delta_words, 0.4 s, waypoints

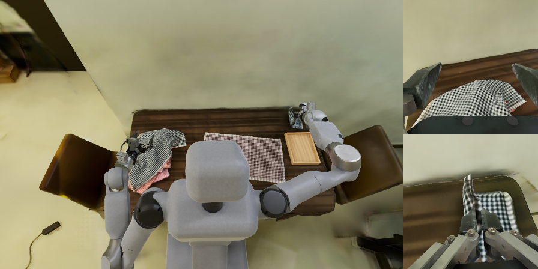R 635 1138 829, 7 75 66, 100 -5 -5, 9. L -299 980 579, 24 26 94, 97 1 -26, 88. Camera 1214, 1 86 51, 100 -1 0

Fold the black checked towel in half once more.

R right 64 down 37 near 3 cw 1 close 9
